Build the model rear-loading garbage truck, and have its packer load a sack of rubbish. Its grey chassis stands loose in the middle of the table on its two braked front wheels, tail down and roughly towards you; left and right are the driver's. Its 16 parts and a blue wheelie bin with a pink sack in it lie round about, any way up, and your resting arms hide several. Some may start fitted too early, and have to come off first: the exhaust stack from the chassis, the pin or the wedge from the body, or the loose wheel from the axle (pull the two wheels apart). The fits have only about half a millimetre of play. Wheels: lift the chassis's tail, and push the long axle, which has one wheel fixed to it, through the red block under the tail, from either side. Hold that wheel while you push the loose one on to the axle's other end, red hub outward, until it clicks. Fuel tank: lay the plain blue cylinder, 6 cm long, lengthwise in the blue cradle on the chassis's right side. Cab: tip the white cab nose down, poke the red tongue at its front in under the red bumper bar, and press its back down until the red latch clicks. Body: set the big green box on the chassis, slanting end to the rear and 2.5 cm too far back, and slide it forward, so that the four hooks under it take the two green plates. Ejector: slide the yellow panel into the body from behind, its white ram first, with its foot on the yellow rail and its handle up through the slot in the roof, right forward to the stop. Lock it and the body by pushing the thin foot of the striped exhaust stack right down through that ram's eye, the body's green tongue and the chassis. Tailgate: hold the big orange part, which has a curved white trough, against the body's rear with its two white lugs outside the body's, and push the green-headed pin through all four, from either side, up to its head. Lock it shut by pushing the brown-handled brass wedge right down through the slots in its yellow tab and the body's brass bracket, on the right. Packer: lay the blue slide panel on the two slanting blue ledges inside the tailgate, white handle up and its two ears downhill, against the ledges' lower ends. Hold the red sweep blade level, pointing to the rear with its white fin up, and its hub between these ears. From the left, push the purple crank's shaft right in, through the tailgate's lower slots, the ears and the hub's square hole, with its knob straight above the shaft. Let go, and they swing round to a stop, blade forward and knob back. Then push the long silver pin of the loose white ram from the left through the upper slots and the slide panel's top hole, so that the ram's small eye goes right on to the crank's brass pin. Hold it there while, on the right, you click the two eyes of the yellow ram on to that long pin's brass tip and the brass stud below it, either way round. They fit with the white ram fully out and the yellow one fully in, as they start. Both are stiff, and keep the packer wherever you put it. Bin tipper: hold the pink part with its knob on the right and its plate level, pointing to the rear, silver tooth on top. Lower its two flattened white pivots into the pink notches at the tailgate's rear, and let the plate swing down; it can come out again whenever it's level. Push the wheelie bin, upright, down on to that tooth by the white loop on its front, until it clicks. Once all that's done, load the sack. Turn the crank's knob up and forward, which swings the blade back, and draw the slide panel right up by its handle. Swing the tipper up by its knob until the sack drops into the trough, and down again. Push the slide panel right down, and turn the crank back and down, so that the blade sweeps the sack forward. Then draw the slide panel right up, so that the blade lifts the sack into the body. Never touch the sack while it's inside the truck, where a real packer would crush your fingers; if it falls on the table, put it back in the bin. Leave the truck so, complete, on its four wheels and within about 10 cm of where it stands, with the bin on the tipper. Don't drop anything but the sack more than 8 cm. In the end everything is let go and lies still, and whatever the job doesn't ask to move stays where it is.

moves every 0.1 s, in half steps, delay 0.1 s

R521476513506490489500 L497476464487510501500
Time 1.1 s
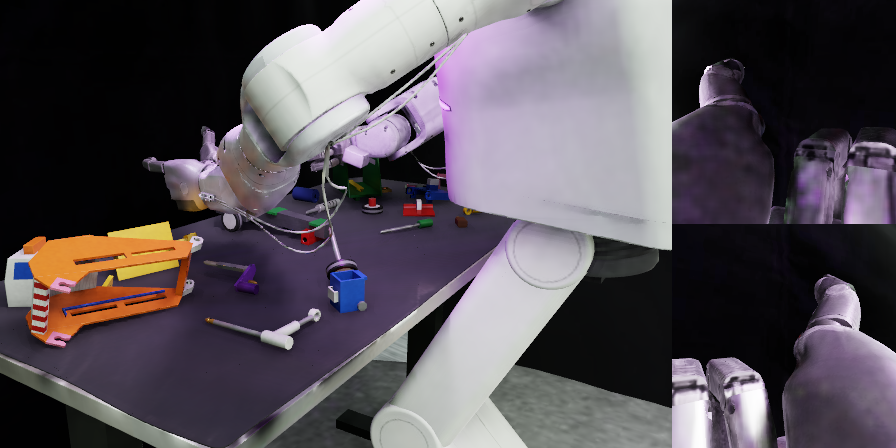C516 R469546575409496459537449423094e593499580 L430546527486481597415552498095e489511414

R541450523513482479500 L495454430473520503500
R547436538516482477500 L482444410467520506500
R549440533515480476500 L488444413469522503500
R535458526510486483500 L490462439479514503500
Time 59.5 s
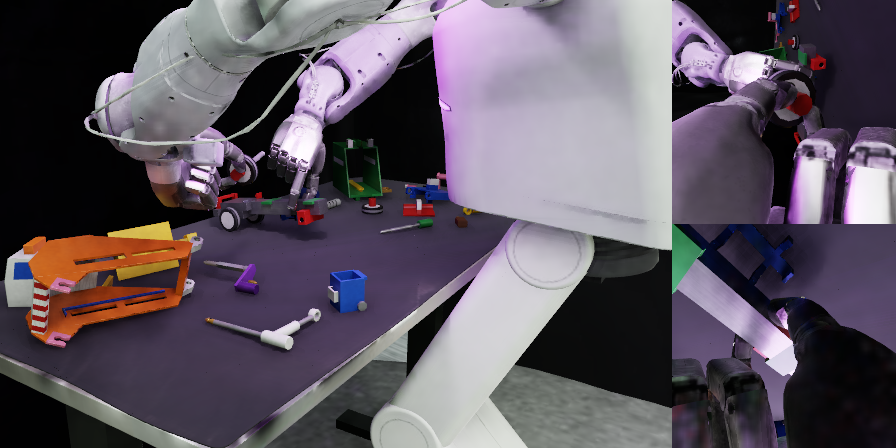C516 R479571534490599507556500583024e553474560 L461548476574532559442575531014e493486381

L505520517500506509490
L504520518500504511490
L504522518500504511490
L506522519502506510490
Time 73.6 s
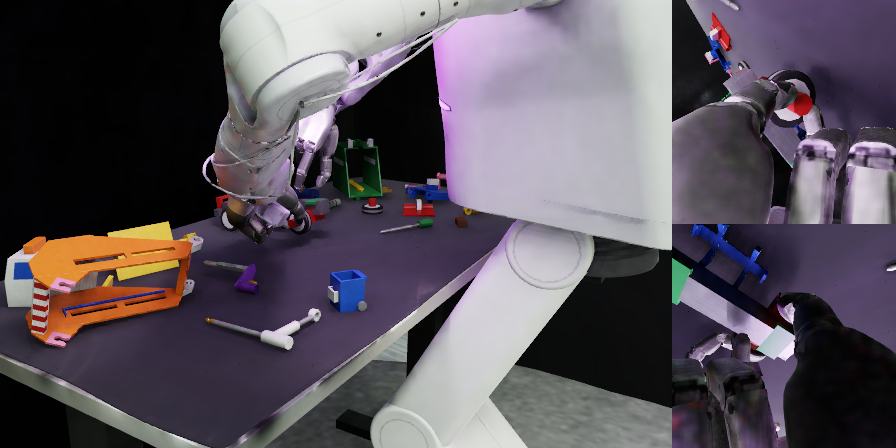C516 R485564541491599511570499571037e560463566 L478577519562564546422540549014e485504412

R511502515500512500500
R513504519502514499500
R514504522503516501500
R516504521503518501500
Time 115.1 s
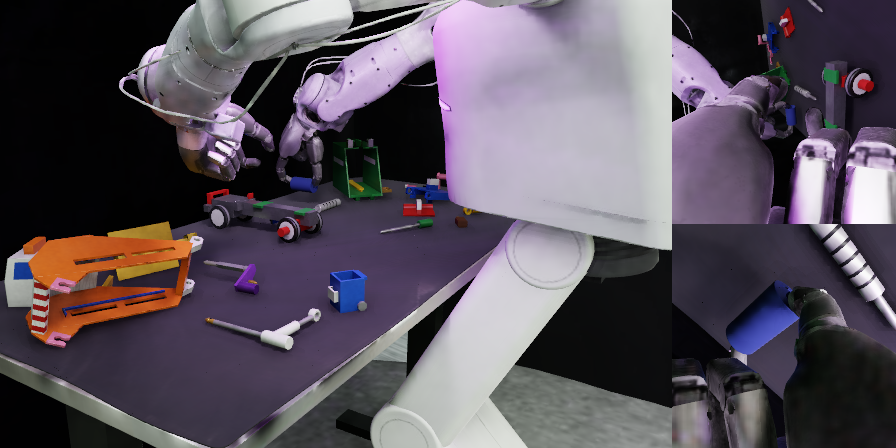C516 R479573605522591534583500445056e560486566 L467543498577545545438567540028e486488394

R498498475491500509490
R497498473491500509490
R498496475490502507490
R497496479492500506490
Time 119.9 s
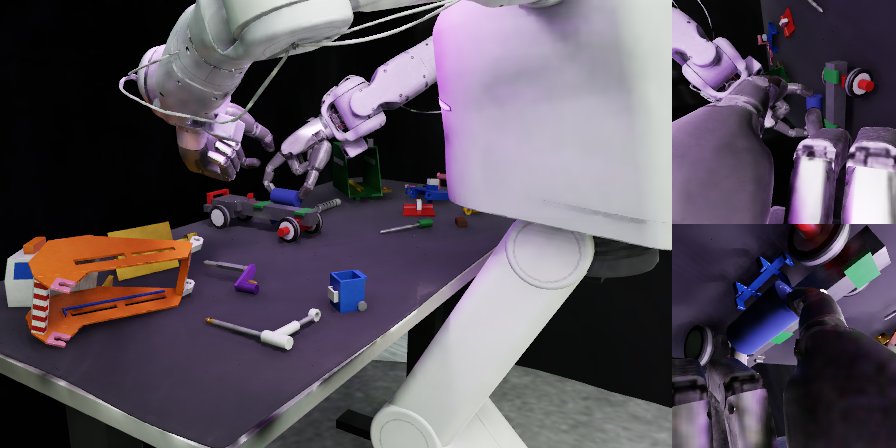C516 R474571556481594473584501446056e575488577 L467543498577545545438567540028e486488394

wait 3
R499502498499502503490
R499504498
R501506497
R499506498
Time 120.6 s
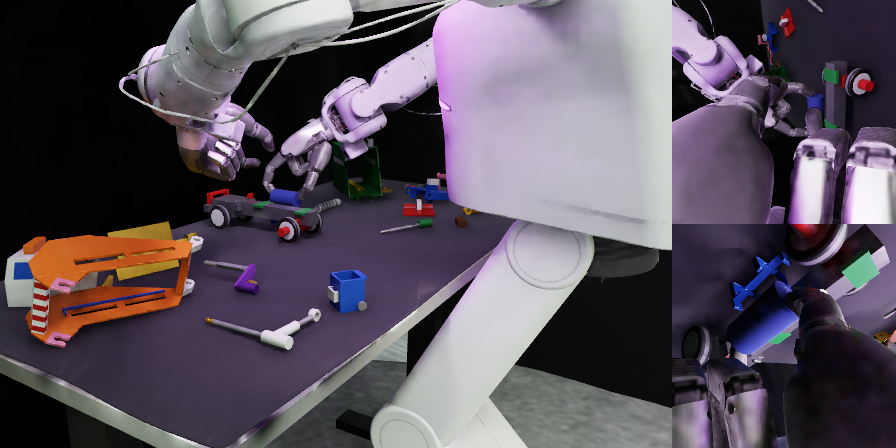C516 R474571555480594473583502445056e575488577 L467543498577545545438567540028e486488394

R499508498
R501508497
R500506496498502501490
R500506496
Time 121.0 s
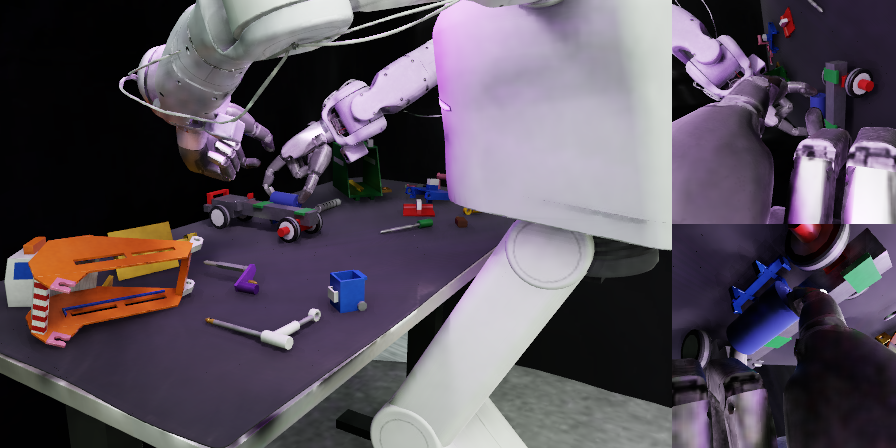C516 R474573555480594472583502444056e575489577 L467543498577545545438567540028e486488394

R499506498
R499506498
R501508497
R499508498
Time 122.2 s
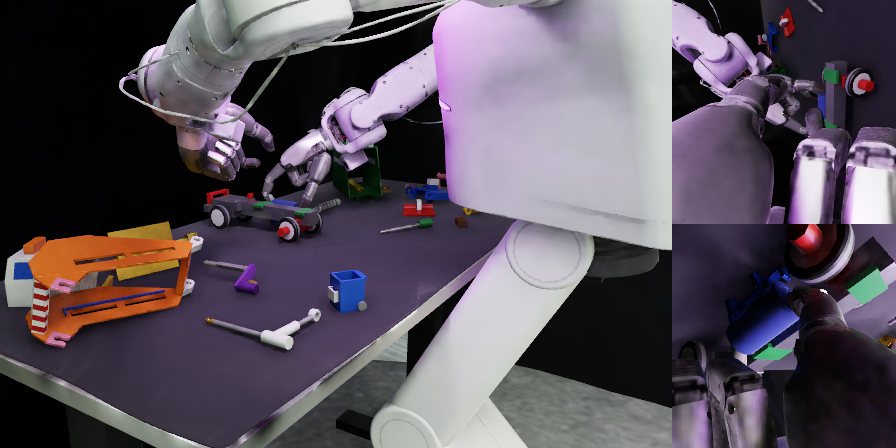C516 R474576553480594472583501444056e574492575 L467543498577545545438567540028e486488394

R499508498
R498508496
R499506498
hold
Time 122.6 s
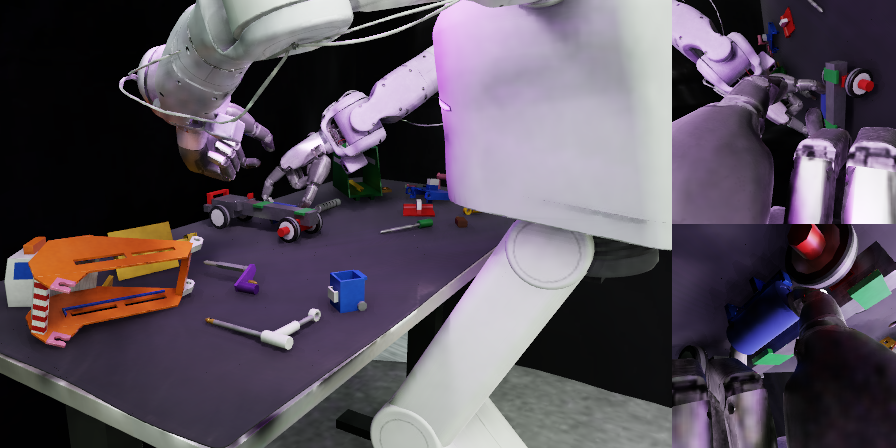C516 R473578553480594472583501444056e573492575 L467543498577545545438567540028e486488394

hold
hold
hold
R499500498499500503514
R499500498499500503513
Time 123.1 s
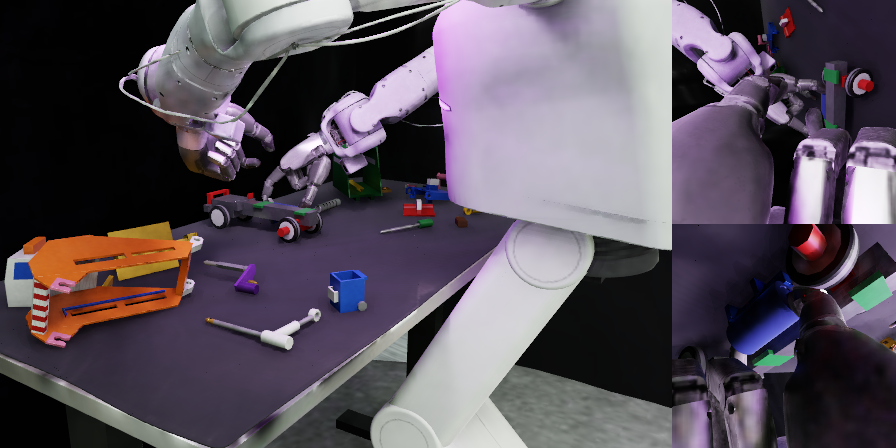C516 R473578553479594472583502444056e573492575 L467543498577545545438567540028e486488394

R500500500500500500513
hold
hold
hold
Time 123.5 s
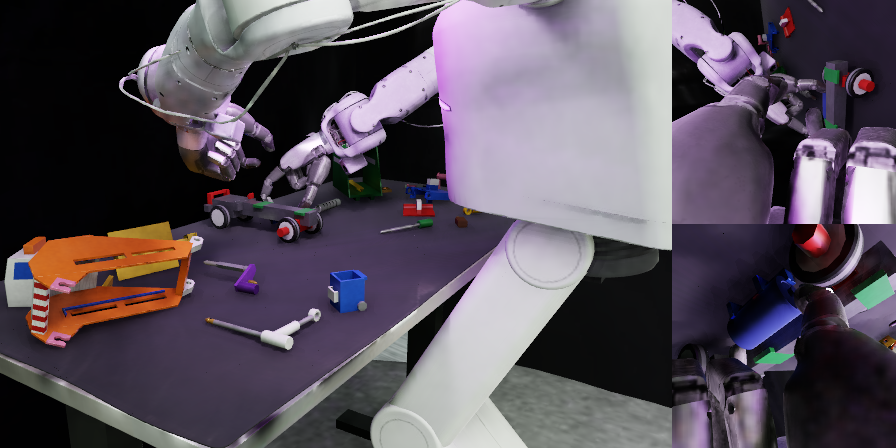C516 R473577553478594472583502444063e573492575 L467543498577545545438567540028e486488393

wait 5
R500496500 L489502494499498503505
R501492502 L479504487496498506505
R501488502 L476504486494498507500
R500486504 L476504486497496508500
R500486504 L475506487497496508500
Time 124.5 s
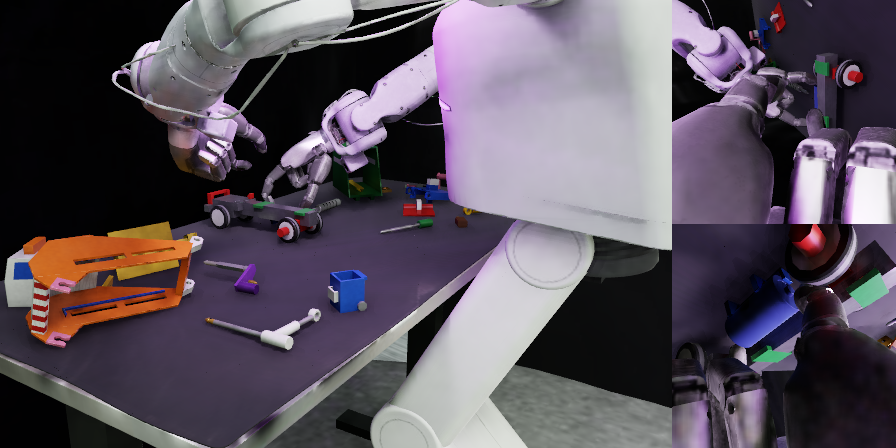C516 R474576553479594472583502444064e574491575 L463544496574550546434565537031e486488393

R500486504 L475506487496498506500
R500486504 L476506486497498508500
R498488505 L483504490496498506500
R500486504498502501500 L483504490496498506500
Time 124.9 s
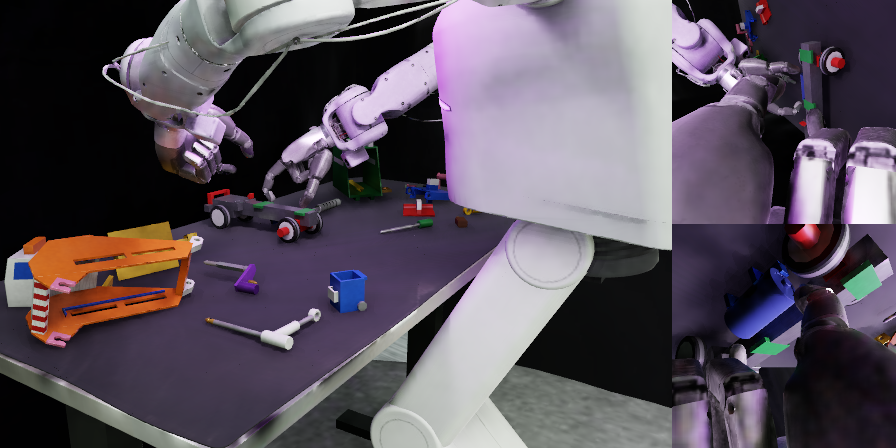C516 R474574553479594472583502444064e575490576 L458545493570554546430562534031e487487392

R502480505496502500500 L479504487497498508500
R503478507495500498500 L475504487497496508500
R505478507 L475506487496496506500
R505478507496500500500 L476506486496498506500
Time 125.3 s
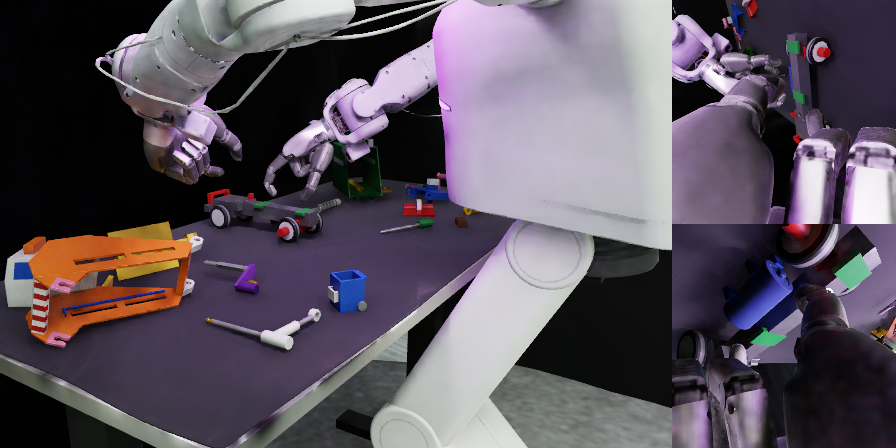C516 R475570554480593469583499444064e577488578 L453546491566559546426559531031e487487392

R503478507 L476506486495498509500
R502478505495500498500 L476506486495496509500
R502484505 L480504489498498505500
R503486507496500500500 L480504489498498505500
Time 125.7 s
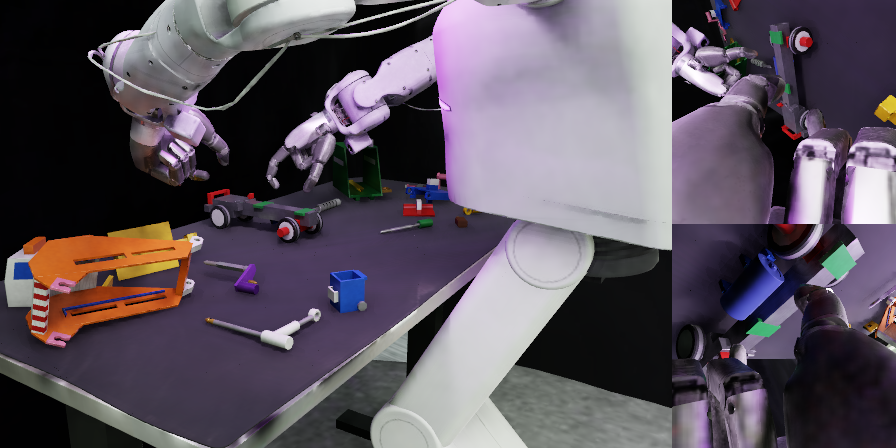C516 R476567555482592466583496444064e578486579 L448547488562564545422556528031e487486392

R507486506492500497500 L479504487497498508500
R507484506492500497500 L476506486495496509500
R507484506490500498500 L475506487496496506500
R507486506490500498500 L476506486496498506500
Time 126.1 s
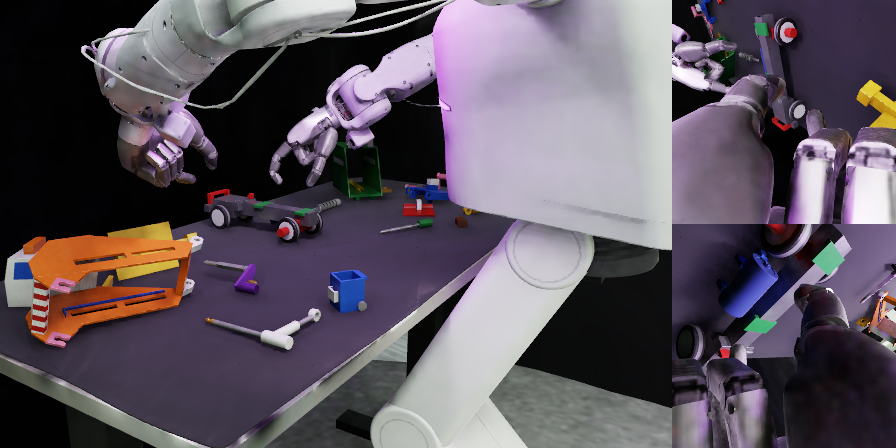C516 R478564555484590459583490445064e580485580 L443548485558568545418553524031e487486391

R507486506492502497500 L477504488497498508500
R507486506492502497500 L477504488497496508500
R504488505493500499500 L482504488496498506500
R505488507493500499500 L482506488496498506500
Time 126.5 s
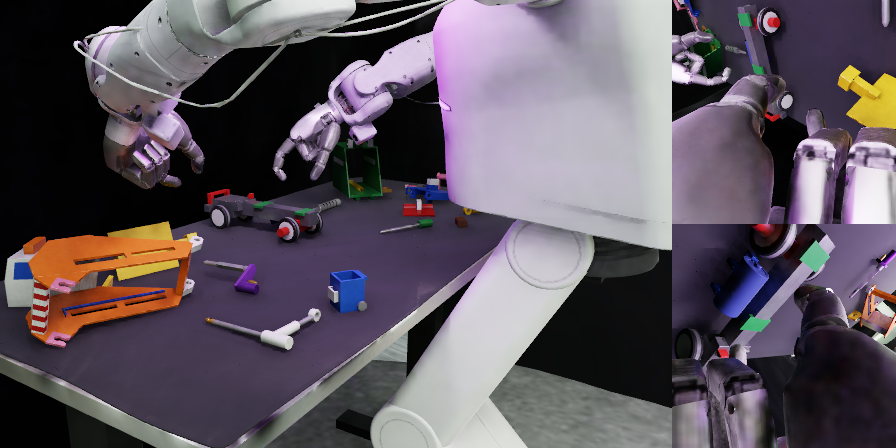C516 R480562556486588454582485446064e582485581 L439549483553572544415549522031e487486391

R505486507492500497500 L477506488497498508500
R505484507492500497500 L475506487497498508500
R507484506490500498500 L477504488496496506500
R508486508490500498500 L477504488496496506500
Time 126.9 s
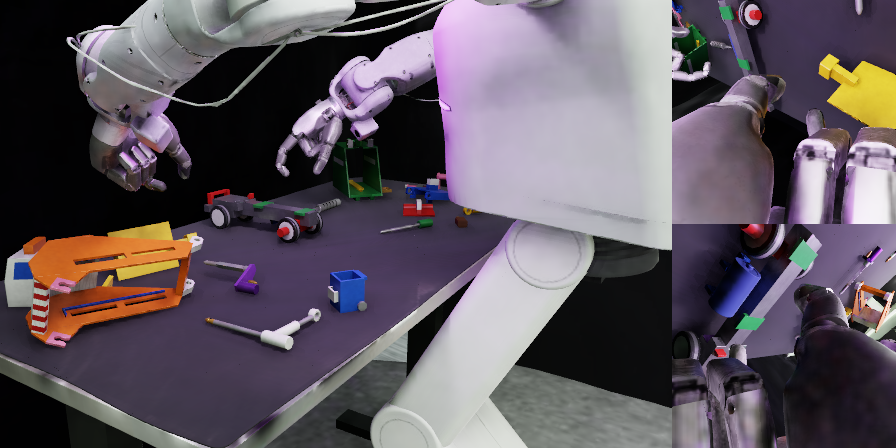C516 R482559556489585448582479447064e584484582 L434550480548576543413545519031e487486392

R508486508492500497500 L475506487495498509500
R507486506492500497500 L476506486495498509500
R502488505493500499500 L483504490498498505500
R504488505493500499500 L483504490498498505500
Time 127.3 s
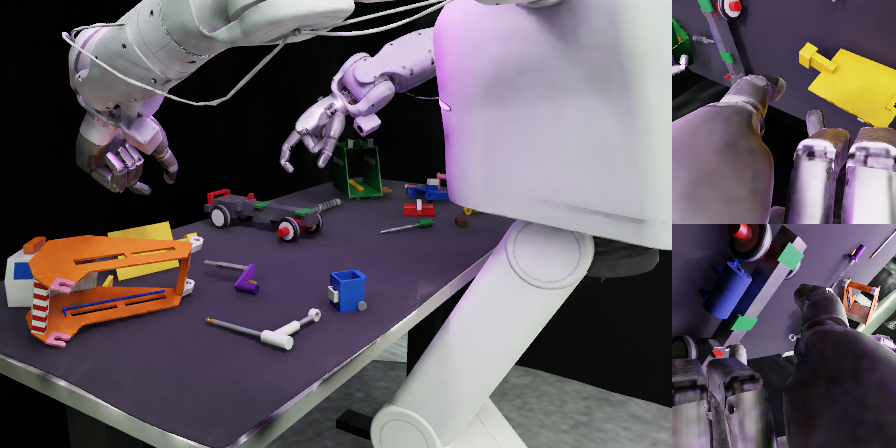C516 R483557557491582443582473449064e585483583 L429551477543580542410541516031e486485392

R507486506492500497500 L477506488497498508500
R508486508492500497500 L475506489497496508500
R505486507492500497500 L477504488497496508500
R505484507490502498500 L476504486495498509500
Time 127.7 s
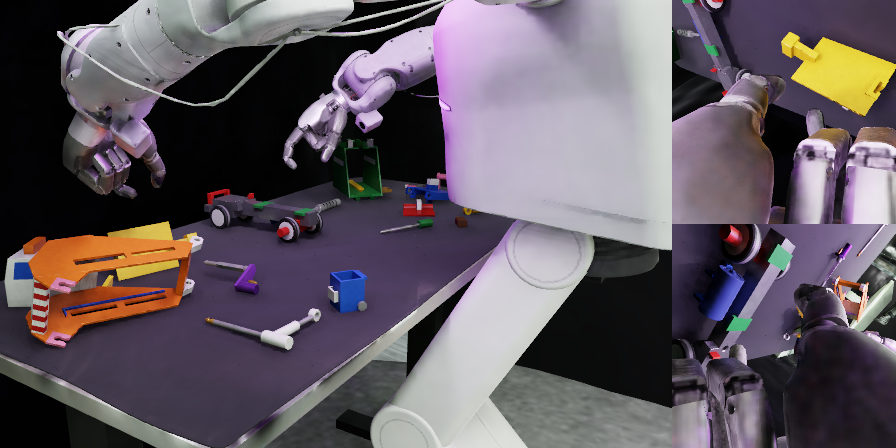C516 R485555558494578438581468451064e586483583 L424552475538583541407536513031e486486392

R507484506490502498500 L476506486496498506500
R507486506492500497500 L477506488496498506500
R504488505495500498500 L483504490496498506500
R505488507492500497500 L481504491498498505500
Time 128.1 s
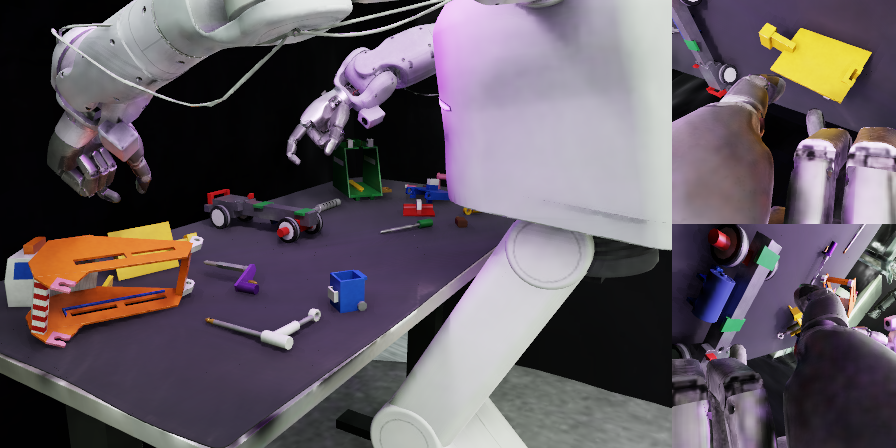C516 R487553558495574433580463453064e587482583 L420553472533586539406531510032e486486393

R507486506490500498500 L477506488497496508500
R507486506492500497500 L477506488497496508500
R507486506492500497500 L476506486496498506500
R505486507490500498500 L476506486495498509500
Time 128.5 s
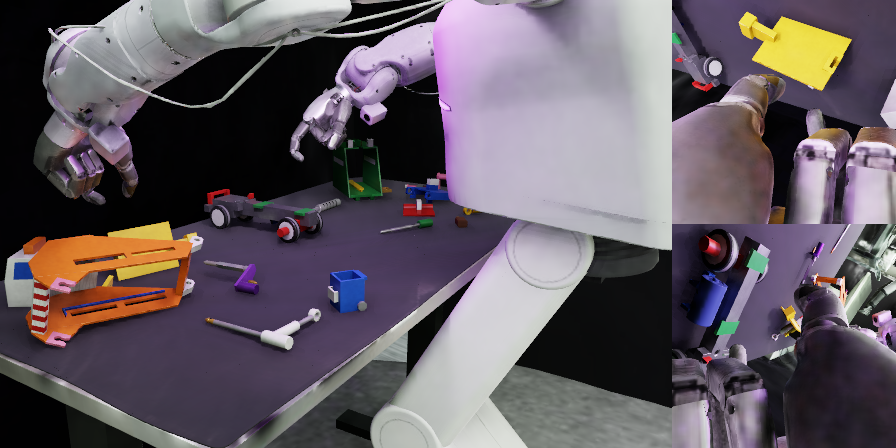C516 R489550559498569428579457456064e588482584 L414554469527589537404527507032e486486394

R507486506490500498500 L477506488495498509500
R507486506492500497500 L477506488496498506500
R505488507495500498500 L483504490498498505500
R504488505493500499500 L483504490498498505500
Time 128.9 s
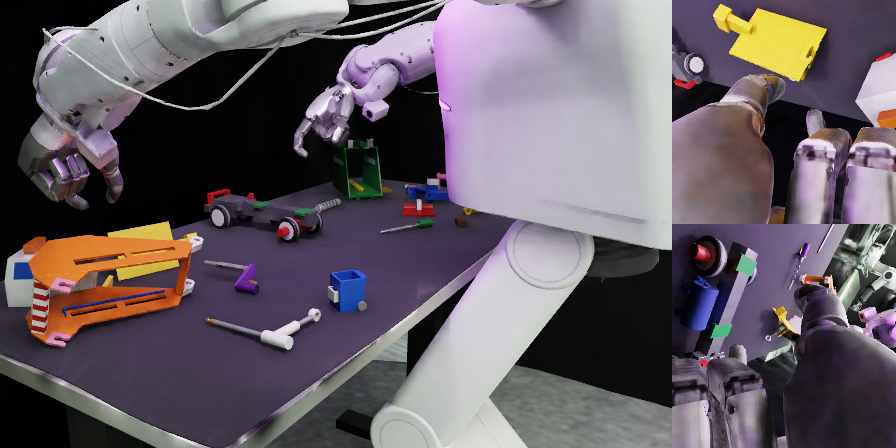C516 R491548560499565424578453459064e589482584 L410555467522591535402521505032e485486395

R507486506492500497500 L477506488497496508500
R507486506492500497500 L475506489495496509500
R507486506490502498500 L476506486494498507500
R507486506490502498500 L477506488496498506500
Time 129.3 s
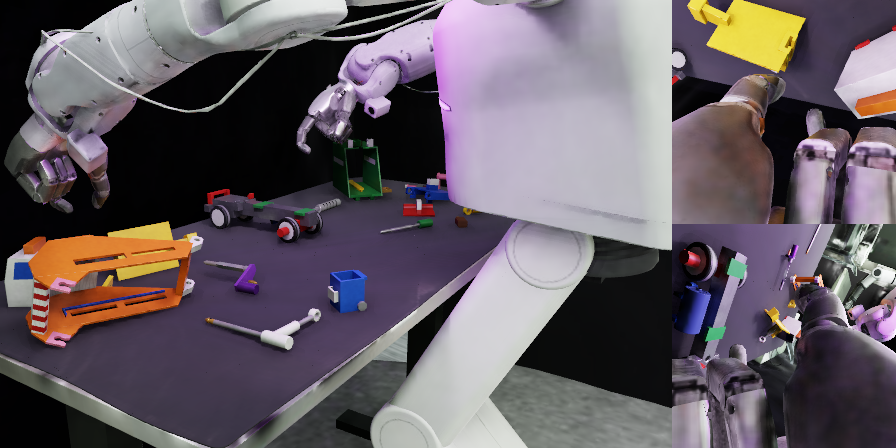C516 R492545560501559420577448463064e590481584 L405556464516593533401516502032e485486396

R507486506492500497500 L477506488497498508500
R507486506492500497500 L477506488497498508500
R504488505493500499500 L483504490498498505500
R502494504 L485504491498498505500
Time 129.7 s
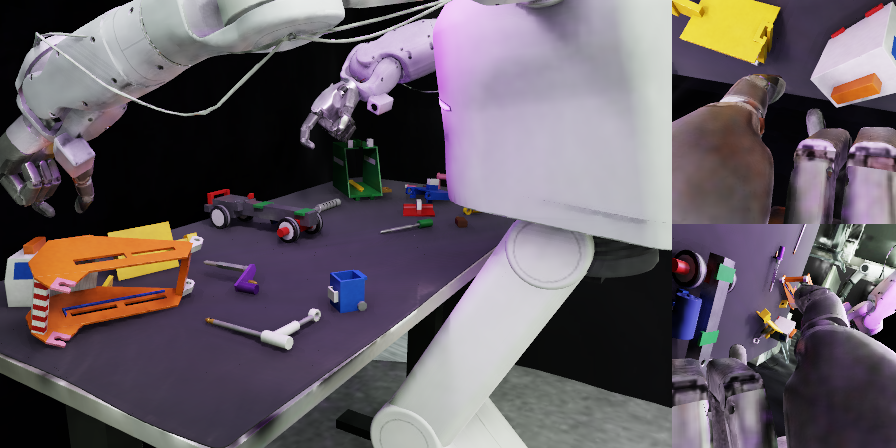C516 R494543561502554416576444466064e590481585 L400557462511594531401511500032e484487398

L485506491496498506500
L485506491
L486504493497498503500
L489504494
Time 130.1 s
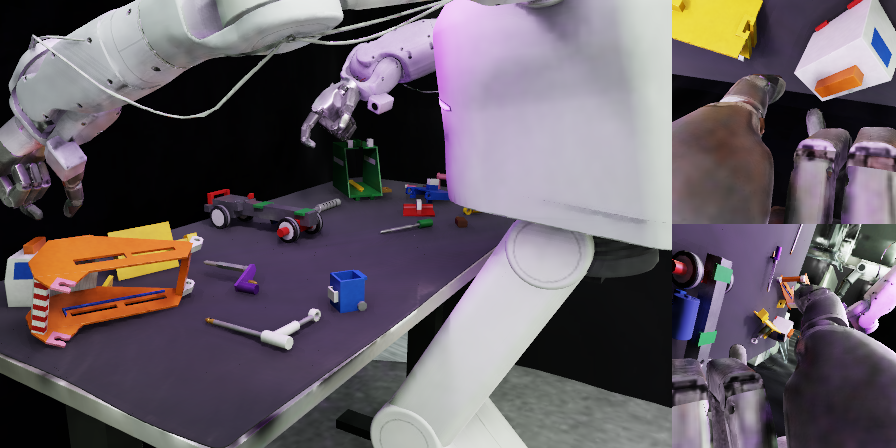C516 R494543561502554416576444466064e590481585 L397558460507595530400507498032e484487399

L489504494497498503500
L491504495
L491504495500500504500
L491502495
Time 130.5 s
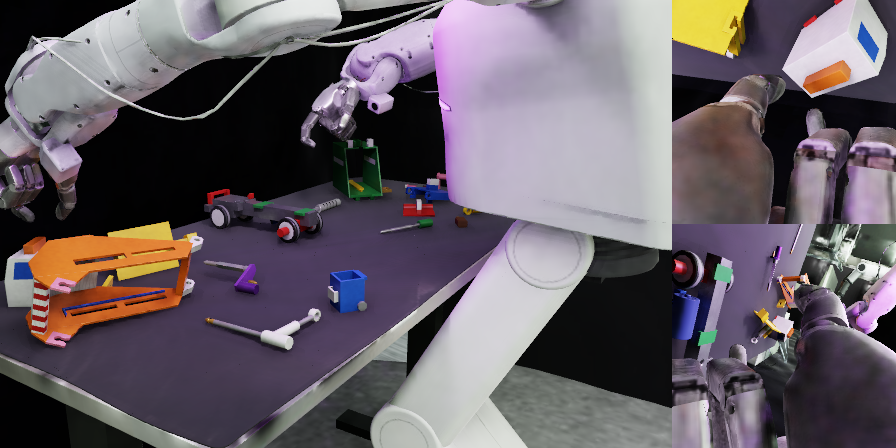C516 R494543561502554416576444466064e590481585 L395558459504596529400505498032e483488400

L494502496499498503500
L495502498
L494504496498500501500
L494504496
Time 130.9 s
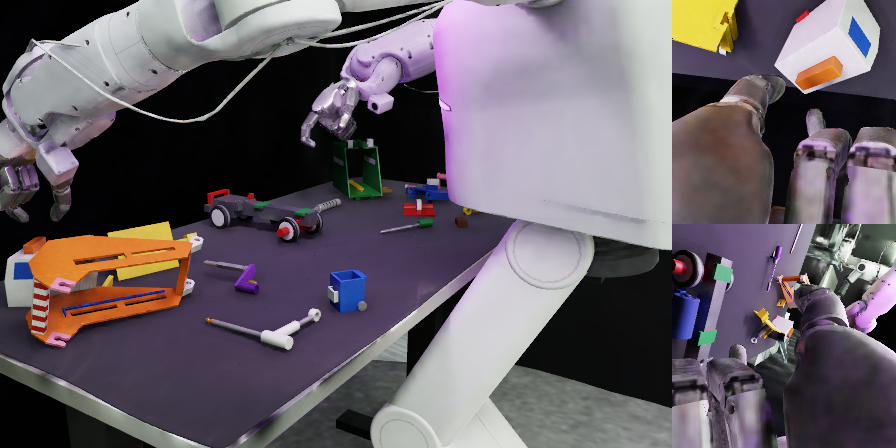C516 R494543561502554416576444466064e590481585 L393559458502596528400503497032e483488400

L495502498499500503500
L495502498
L496504495498500501500
L496502495496500502500
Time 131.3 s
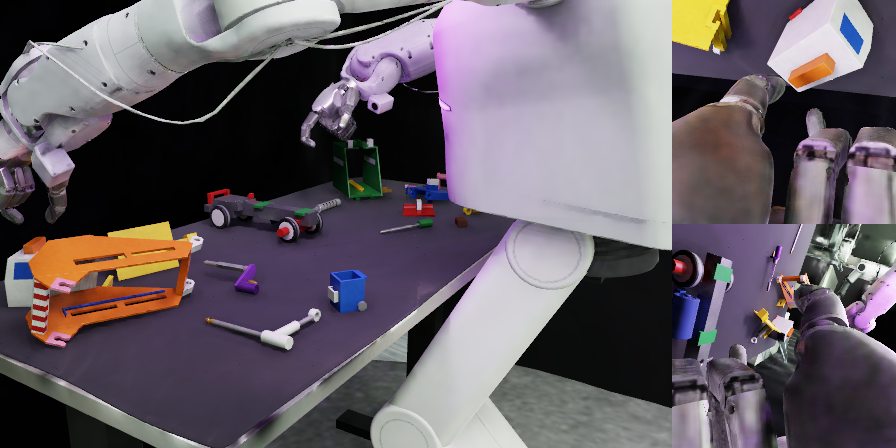C516 R494543561502554416576444466064e590481585 L392559457501596527400502496032e483488401

L495502498
L493502499499498503500
L495502498
L497502497
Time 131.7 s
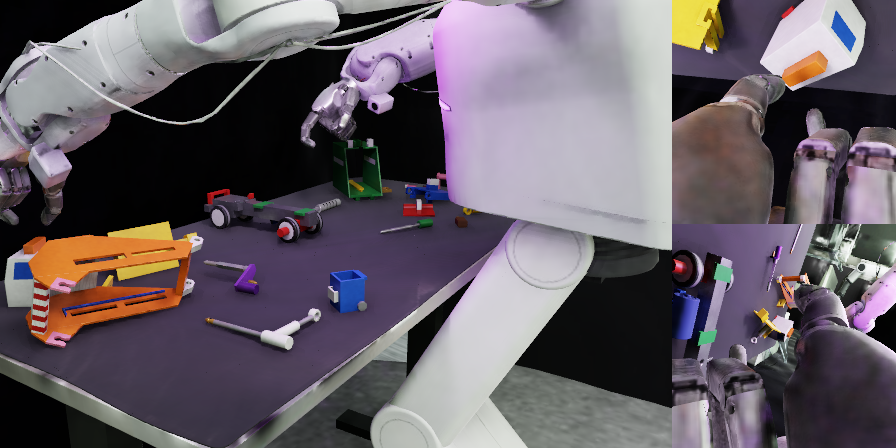C516 R494543561502554416576444466064e590481585 L391559456499597526400500495032e483488402

hold
hold
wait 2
L500504500
L501506502
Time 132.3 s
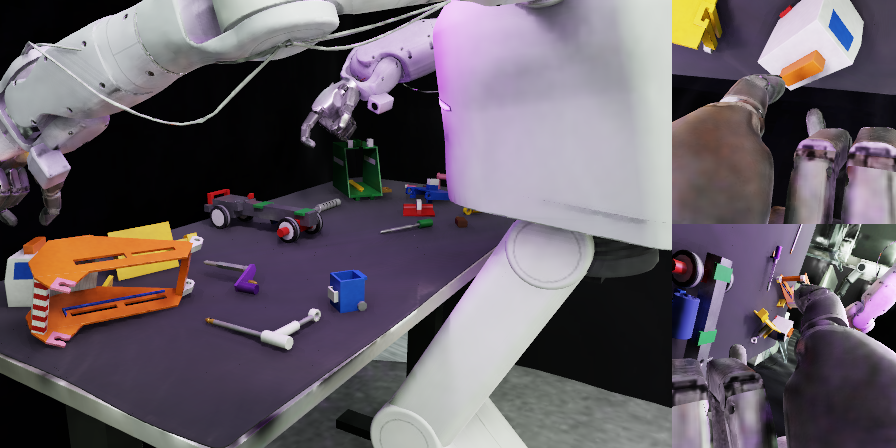C516 R494543561502554416576444466064e590481585 L390560456499597526400500496032e483489402

L501508502
L501508502
L501506502
L501506502
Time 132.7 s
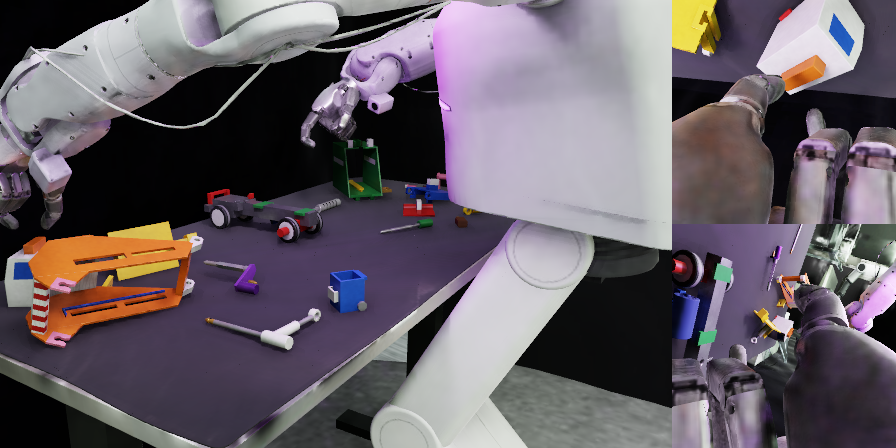C516 R494543561502554416576444466064e590481585 L391561457499597526400500496032e483489403

L501508502
L501508502
L501508502
L501506502
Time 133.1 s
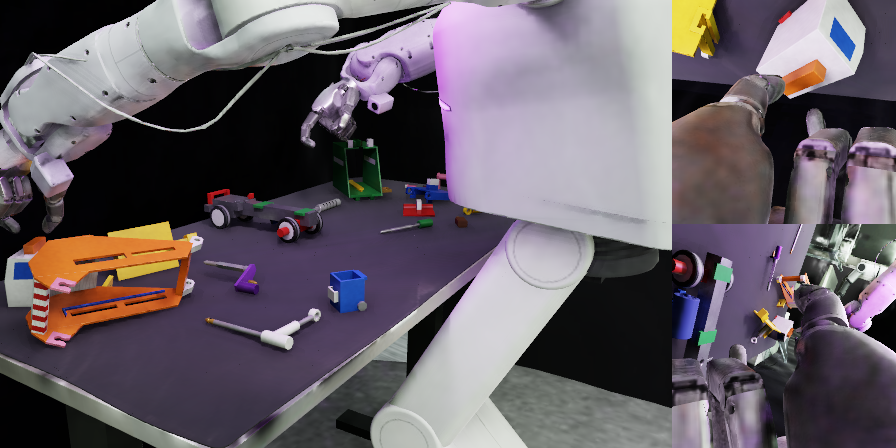C516 R494543561502554416576444466064e590481585 L391563457499597526400500496032e482490403

L501506502
L499508503
L499508503
L502508504
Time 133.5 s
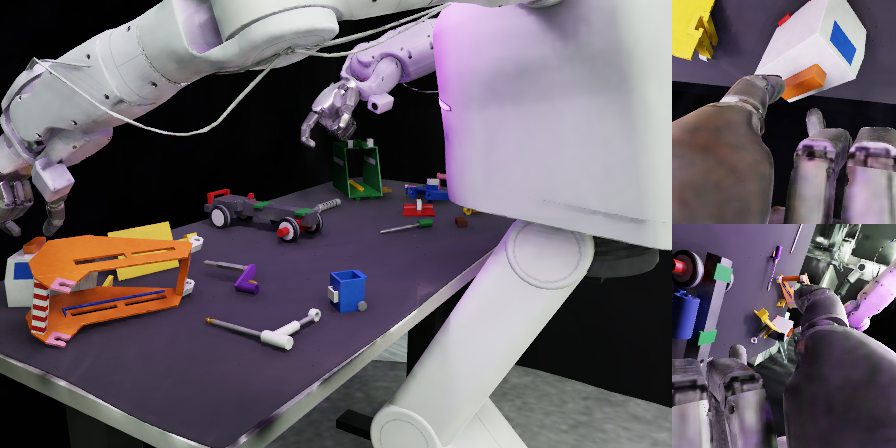C516 R494543561502554416576444466064e590481585 L391564457499597526400500496032e482490404

L501506502
L501506502
L499508503
L499508503
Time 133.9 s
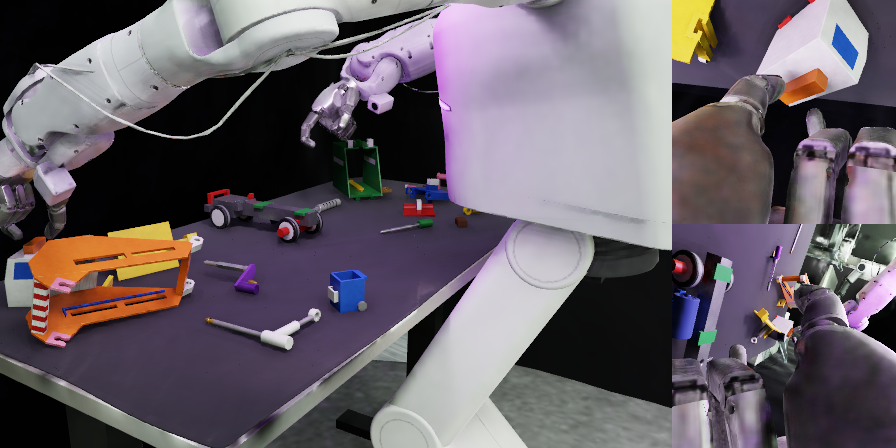C516 R494543561502554416576444466064e590481585 L391565458499597526400500496032e482491405

L501508502
L501506502
L501506502
L499508503
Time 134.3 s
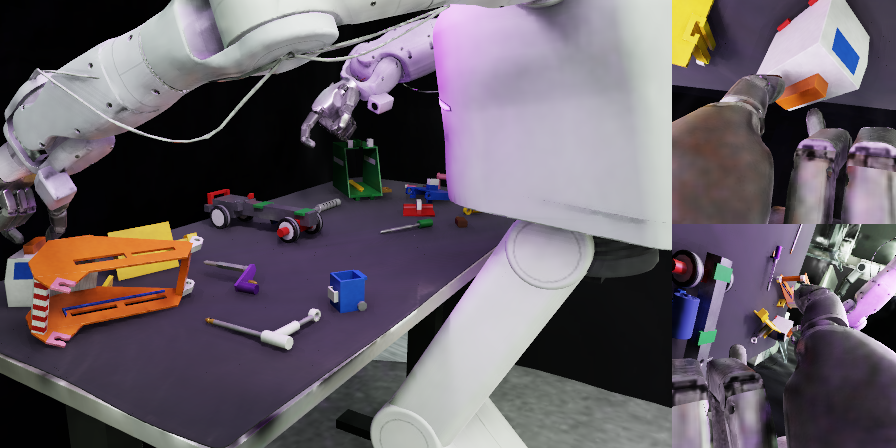C516 R494543561502554416576444466064e590481585 L391567458499597526400500496032e482492406

L499508503
L501506502
L501506502
L499508503
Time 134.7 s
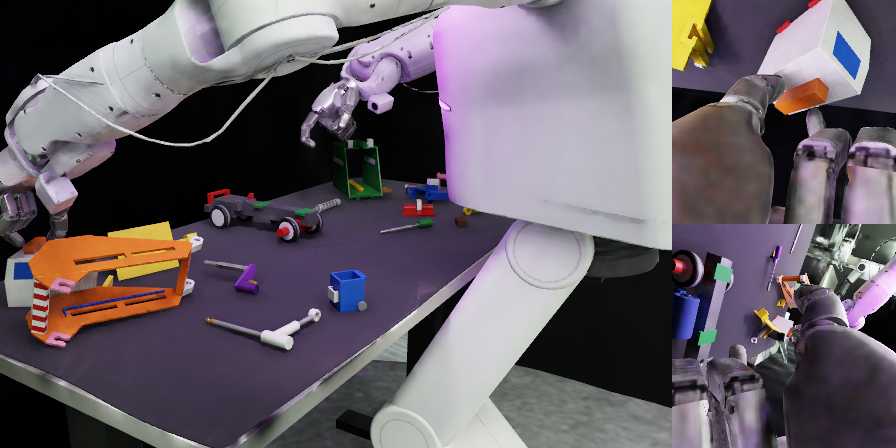C516 R494543561502554416576444466064e590481585 L391568458499597526400500496032e482493407

L499508503
L501504502
L500500500
hold
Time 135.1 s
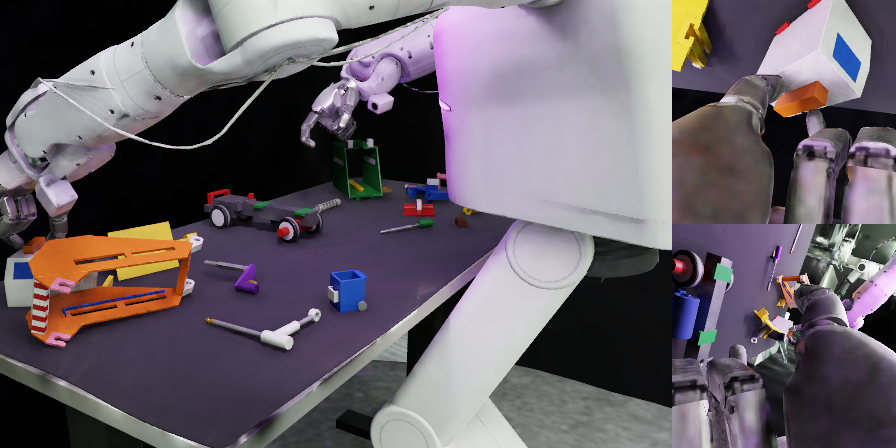C516 R494543561502554416576444466064e590481585 L390569459499597526400500496032e482493408

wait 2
L500500500500500500467
L500500500500500500467
L500500500500500500490
L500500500500500500490
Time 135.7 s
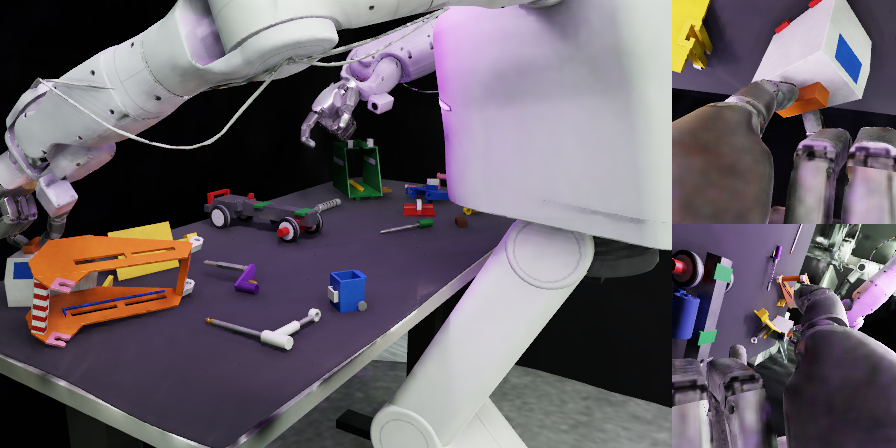C516 R494543561502554416576444466064e590481585 L391569459499597526400500496012e482493407

L500500500500500500490
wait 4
R500500500500500500526 L500488500
R500500500500500500526 L500476500
R500500500500500500513 L497470499
L497478499
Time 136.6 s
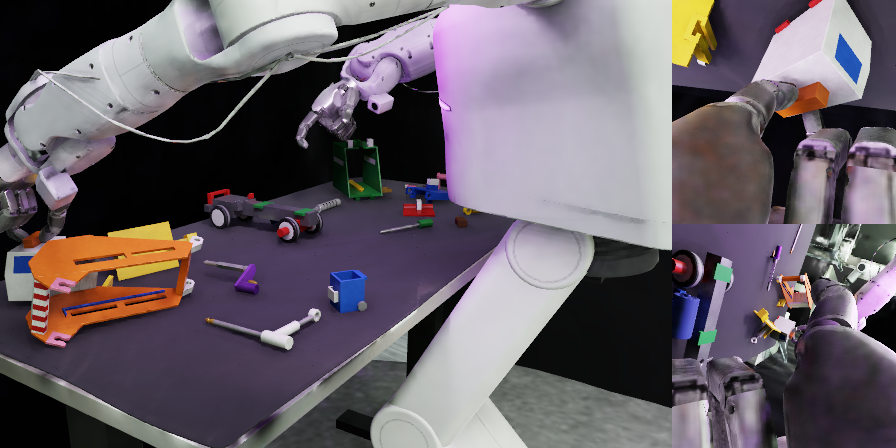C516 R494543561502554416576444466089e590481585 L391565459500597526400501496012e482491406

L498478496
L500474496
L498470495
L498470495
